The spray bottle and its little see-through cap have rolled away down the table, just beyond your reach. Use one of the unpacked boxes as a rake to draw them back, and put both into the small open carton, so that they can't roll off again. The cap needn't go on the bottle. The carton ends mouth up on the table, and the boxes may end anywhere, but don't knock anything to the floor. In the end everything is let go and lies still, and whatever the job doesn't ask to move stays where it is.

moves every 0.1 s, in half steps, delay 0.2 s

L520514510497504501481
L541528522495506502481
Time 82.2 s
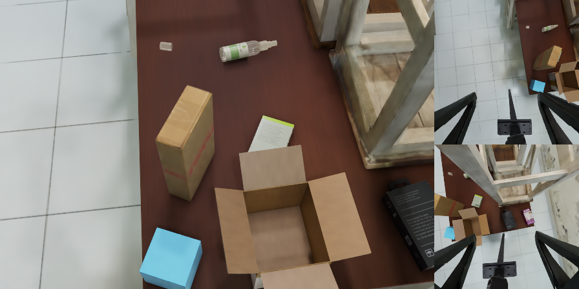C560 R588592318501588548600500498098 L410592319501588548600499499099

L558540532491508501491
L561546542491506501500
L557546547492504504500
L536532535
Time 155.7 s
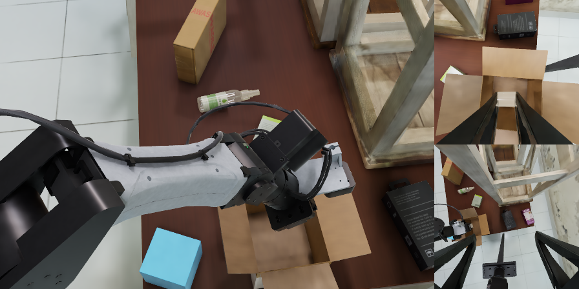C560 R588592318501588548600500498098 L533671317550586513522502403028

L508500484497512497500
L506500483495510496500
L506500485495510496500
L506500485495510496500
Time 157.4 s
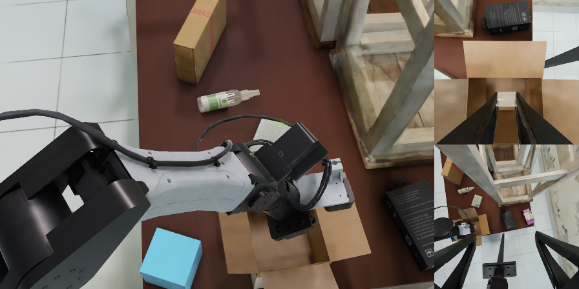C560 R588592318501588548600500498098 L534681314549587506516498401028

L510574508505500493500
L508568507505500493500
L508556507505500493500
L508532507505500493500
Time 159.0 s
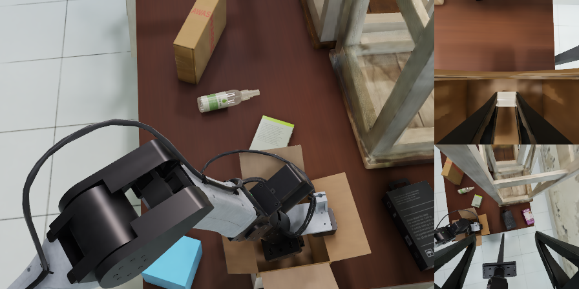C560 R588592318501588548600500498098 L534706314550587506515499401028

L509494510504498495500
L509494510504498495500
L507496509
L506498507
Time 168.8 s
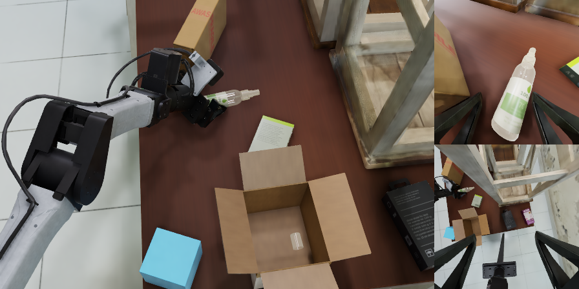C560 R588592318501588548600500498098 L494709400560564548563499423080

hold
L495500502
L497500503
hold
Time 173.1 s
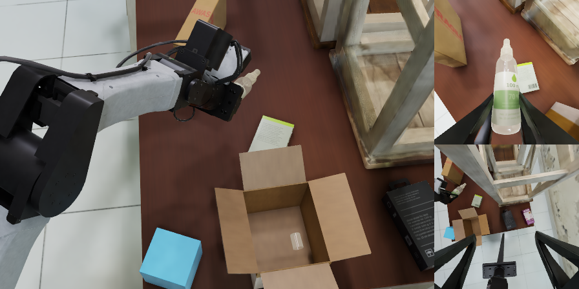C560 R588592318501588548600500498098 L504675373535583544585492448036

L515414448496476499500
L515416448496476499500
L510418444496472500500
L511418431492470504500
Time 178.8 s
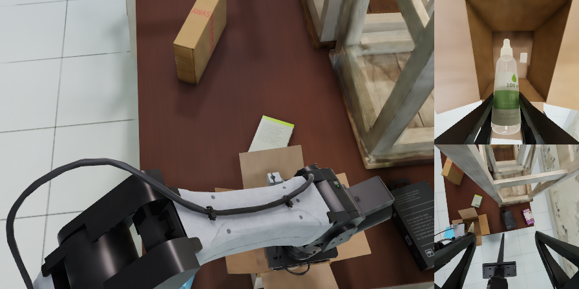C560 R588592318501588548600500498098 L525682301494599513598503517036

L509536516500504494500
L505540515500504496500
L503540514
L503536514500504496500
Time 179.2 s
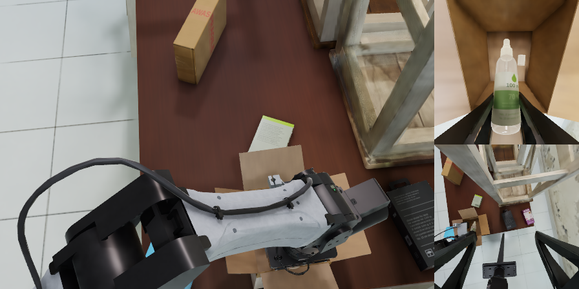C560 R588592318501588548600500498098 L526686302496599513599502517036

L502536511500504496500
L503540510500506496500
L500542506
L499540504
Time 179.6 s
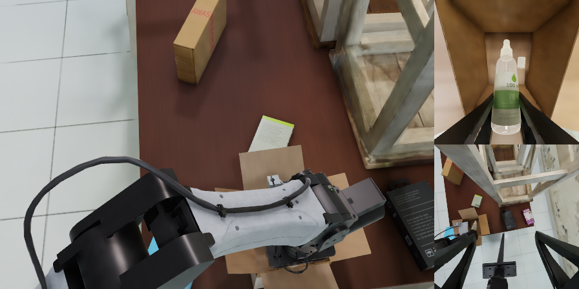C560 R588592318501588548600500498098 L527688304497599514598500517036

L497538501
L497532501
L497530501
L500518500
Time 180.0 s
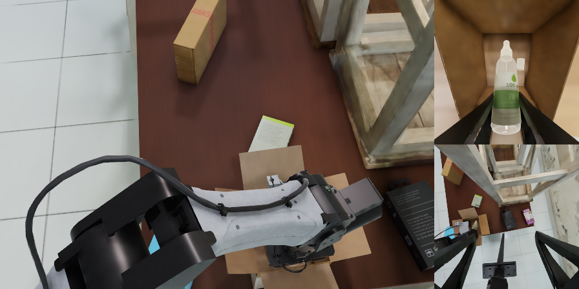C560 R588592318501588548600500498098 L527690304498599514599500517036

L503504503
L505498504
L503498503
L501498503
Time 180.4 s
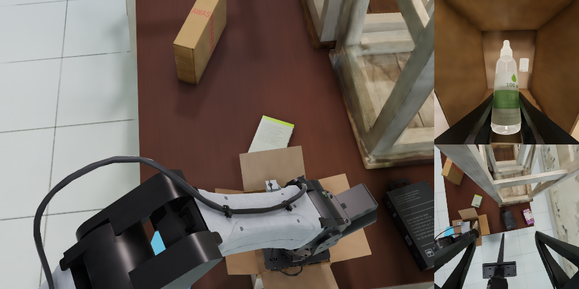C560 R588592318501588548600500498098 L526693304497599513599501515036

L501498503
L501498503
L501498503
L501498503500498500514
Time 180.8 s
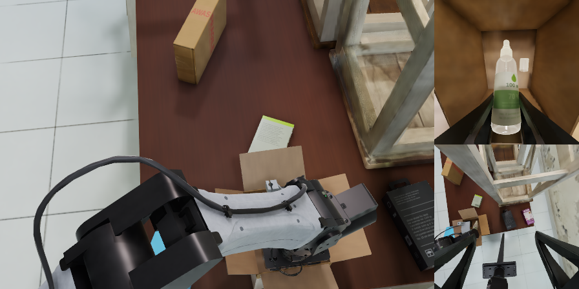C560 R588592318501588548600500498098 L526693304497599513599501514036

L501498503500498500513
L501472503502498501508
L501446498
L501416498
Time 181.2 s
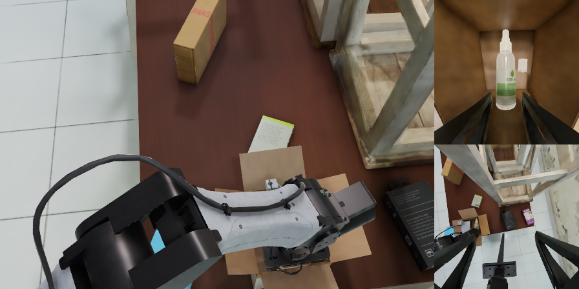C560 R588592318501588548600500498098 L526693304499599513599499515048

L501388498
L504356500
L509334503504500495500
L497324497504500495500
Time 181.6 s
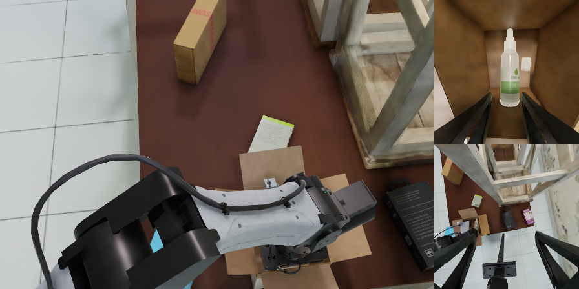C560 R588592318501588548600500498098 L525689304496599512599502515048

L479324488
L462328477
L454328474
L463366478
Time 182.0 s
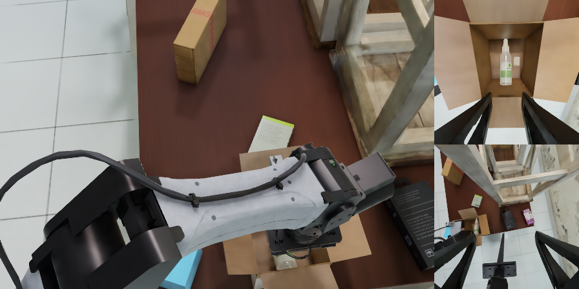C560 R588592318501588548600500498098 L525669304499599513599499515048

L472404483
L481440487
L485456488
L491456490
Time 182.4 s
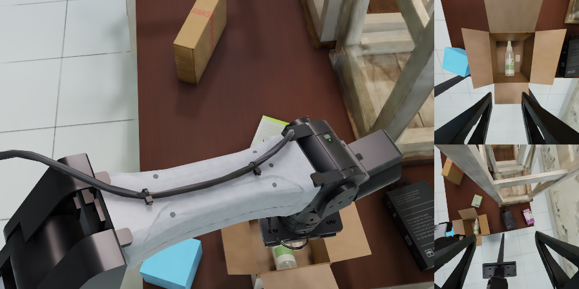C560 R588592318501588548600500498098 L523657302499599513599499515048

L492456493
L494458493
L497464497
L498474499
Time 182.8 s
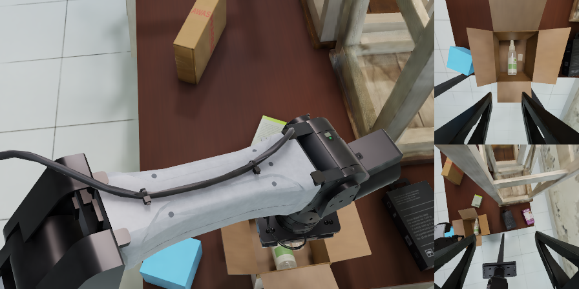C560 R588592318501588548600500498098 L521655302497599512599501515048

L500488500
hold
L497506501
L499506502
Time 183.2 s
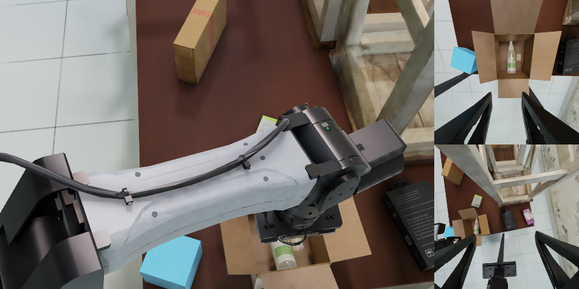C560 R588592318501588548600500498098 L521651302499599513599499515048

L499506502
L499506502
L499506502
L500506500
L500506500
L500506500
L500506500
L500506500
L500504500
L500506500
L502504501
L502504501
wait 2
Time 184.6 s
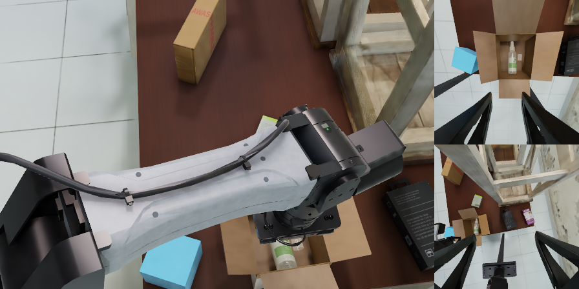C560 R588592318501588548600500498098 L521651302498599513599500515048

hold
hold
hold
hold
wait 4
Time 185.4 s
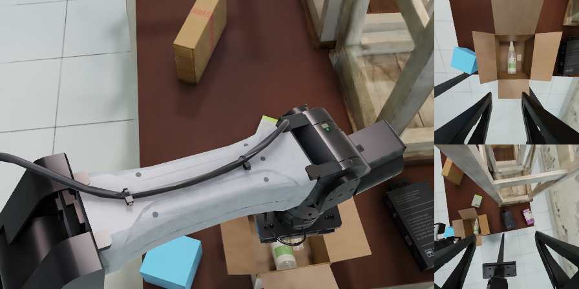C560 R588592318501588548600500498098 L521651302498599513599499515048

hold
hold
hold
hold
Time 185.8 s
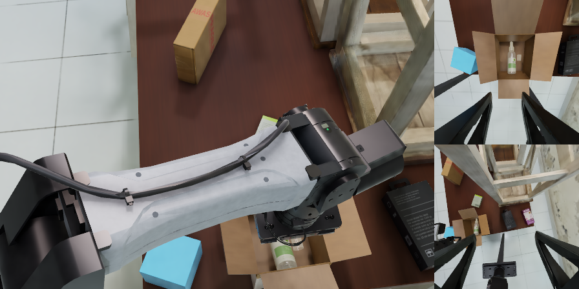C560 R588592318501588548600500498098 L521651302499599513599499515048

done
